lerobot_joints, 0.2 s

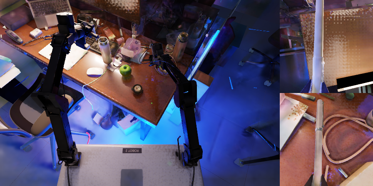R joints 17 138 123 -30 9 8, 618 -140 74, 70 6 -72, 9 -100 1, 8. L joints -4 119 133 -34 17 -164, 596 212 346, 87 -34 -36, 42 89 17, 10. Camera -111 -26 872, 50 -2 -87, 0 -100 2
{"right_j1.pos": 17.2, "right_j2.pos": 137.7, "right_j3.pos": 123.3, "right_j4.pos": -30.3, "right_j5.pos": 9.0, "right_j6.pos": 8.0, "right_grip.pos": 9, "left_j1.pos": -3.6, "left_j2.pos": 118.7, "left_j3.pos": 133.1, "left_j4.pos": -34.1, "left_j5.pos": 17.1, "left_j6.pos": -163.6, "left_grip.pos": 12}

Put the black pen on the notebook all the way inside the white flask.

{"right_j1.pos": 17.2, "right_j2.pos": 137.7, "right_j3.pos": 123.3, "right_j4.pos": -30.3, "right_j5.pos": 9.0, "right_j6.pos": 8.0, "right_grip.pos": 0, "left_j1.pos": -3.8, "left_j2.pos": 119.5, "left_j3.pos": 132.8, "left_j4.pos": -30.5, "left_j5.pos": 19.4, "left_j6.pos": -167.4, "left_grip.pos": 0}
